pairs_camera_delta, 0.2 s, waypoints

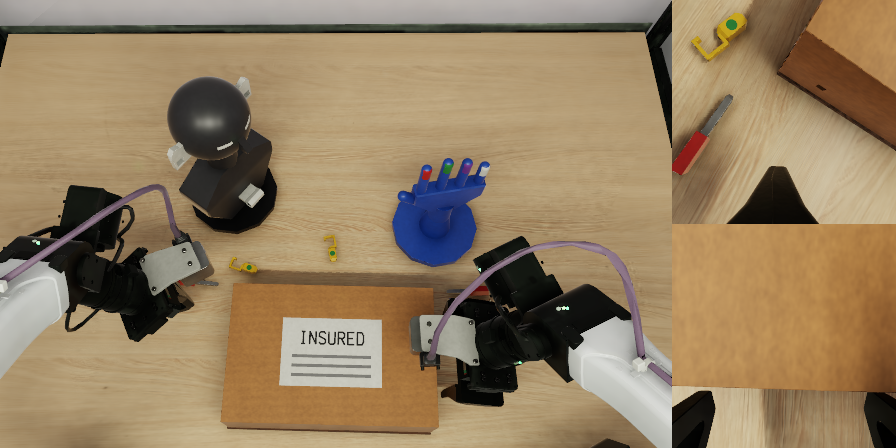R 146 177 804, -44 38 82, -1 -91 42, 79. L -205 109 834, 48 28 83, 47 71 -52, 0. Camera 871, 1 -40 -92

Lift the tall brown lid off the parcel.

R: position x=+3 y=+1 z=+6 rotation rx=-0.2 ry=+1.5 rz=+1.9 grip=+1 | L: position x=+14 y=+20 z=-11 rotation rx=-7.9 ry=-12.1 rz=-20.1
